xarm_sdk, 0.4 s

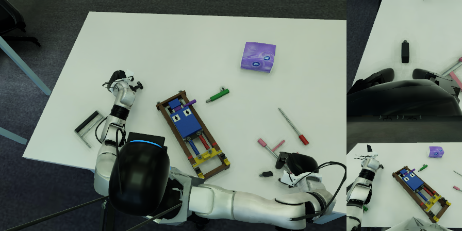R 159 -348 25, -14 48 -86, 97 26 -1, 28, tips -29 68 129, -29 103 123, -56 44 53. L 431 229 48, 50 -50 -71, 70 71 -1, 40, tips 25 59 123, 30 111 125, 53 40 49. Camera -98 -164 902, 42 21 -88, 20 -97 -14
right.set_servo_cartesian([158.9, -347.7, 25.2, -179.4, -30.2, 104.8])
right.set_gripper_position(246)
right.move_thumb(-28.9, 68.0, 128.7)
right.move_index(-28.9, 103.5, 123.1)
right.move_middle(-56.1, 43.9, 53.2)
left.set_servo_cartesian([431.4, 229.2, 47.6, -179.6, 45.0, 135.6])
left.set_gripper_position(355)
left.move_thumb(25.4, 59.0, 123.0)
left.move_index(30.4, 110.7, 124.7)
left.move_middle(52.7, 40.3, 48.7)

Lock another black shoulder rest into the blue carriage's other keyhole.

right.set_servo_cartesian([155.7, -335.7, 21.7, -179.6, -30.2, 104.9])
right.set_gripper_position(306)
right.move_thumb(-28.8, 68.4, 128.6)
right.move_index(-28.6, 102.6, 122.9)
left.set_servo_cartesian([435.2, 225.3, 37.5, -179.7, 45.1, 135.3])
left.set_gripper_position(329)
left.move_thumb(25.7, 58.2, 123.1)
left.move_index(30.6, 111.4, 124.8)
